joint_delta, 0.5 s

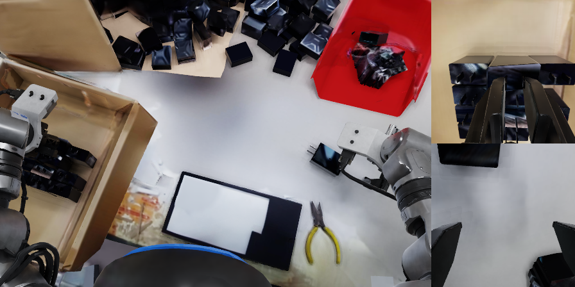R joints -54 -56 54 37 4 25 53, 309 -311 52, 16 -7 -98, 89 -42 17, 81. L joints -60 60 -38 41 -19 64 -47, 314 314 84, 21 -6 -98, -28 -96 -1, 15. Camera 91 -8 753, 33 1 -94, 4 -100 0

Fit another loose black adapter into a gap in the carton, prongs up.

R500500500500500500500501 L512488507527499475510485
